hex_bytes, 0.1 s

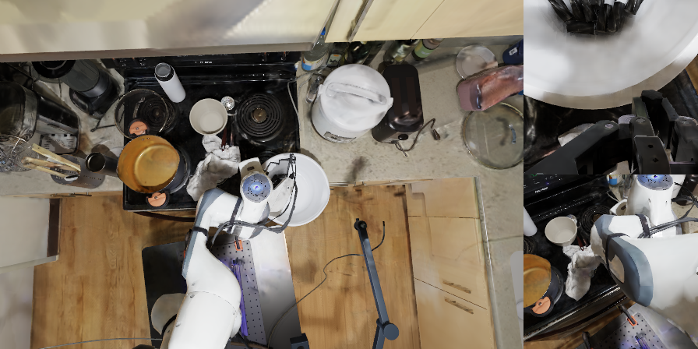R -21 1065 82, -2 100 7, -48 5 -88, 15. Camera 1250, 0 99 12, 100 0 0

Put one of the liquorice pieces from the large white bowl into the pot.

76782F80080280A88CD58
